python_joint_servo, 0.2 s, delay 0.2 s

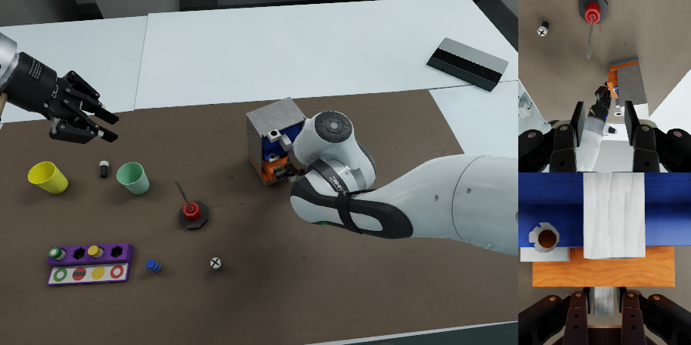R joints 18 11 7 -125 -7 155 11, 572 -138 72, 29 11 -95, 35 -94 0, 29. L joints -16 -10 6 -102 -29 98 -98, 521 237 391, 5 -50 -86, 100 9 0, 42. Camera 145 -5 810, 51 -5 -86, -10 -99 0
right.servo_j([0.306, 0.193, 0.116, -2.189, -0.120, 2.700, 0.186])
right.gripper.move(0.029)
left.servo_j([-0.283, -0.169, 0.105, -1.778, -0.506, 1.717, -1.711])
left.gripper.move(0.042)

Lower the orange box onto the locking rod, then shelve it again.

right.servo_j([0.306, 0.233, 0.115, -2.147, -0.121, 2.690, 0.180])
right.gripper.move(0.026)
left.gripper.move(0.041)
